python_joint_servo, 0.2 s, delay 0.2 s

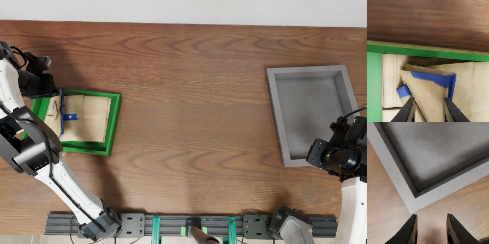R joints -25 59 54 -66 -1 -1, 196 -338 175, 30 -14 -94, -41 -91 0, 26. L joints 32 131 117 -72 14 30, 409 468 92, 18 -17 -97, 3 -98 18, 25. Camera 43 51 885, 32 -2 -95, 1 -100 2
right.servo_j([-0.430, 1.024, 0.950, -1.154, -0.015, -0.013])
right.gripper.move(0.026)
left.servo_j([0.558, 2.295, 2.046, -1.263, 0.250, 0.528])
left.gripper.move(0.025)

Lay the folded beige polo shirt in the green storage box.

left.servo_j([0.576, 2.424, 2.368, -1.450, 0.081, 0.537])
left.gripper.move(0.026)
